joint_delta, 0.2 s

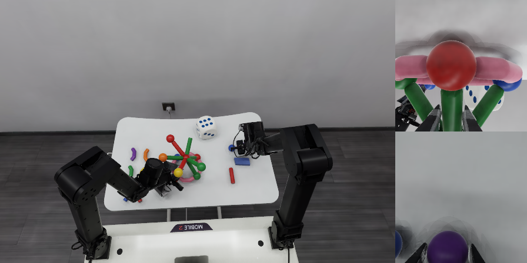R joints 7 109 46 4 1 0, 388 -261 30, 48 4 -87, 10 -99 1, 33. L joints -40 107 25 46 5 -174, 282 38 57, 53 -59 -61, 74 67 0, 17. Camera -101 -23 925, 54 -2 -84, -5 -100 -1

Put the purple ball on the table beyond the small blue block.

R501511495516497498514 L500500500500500500483
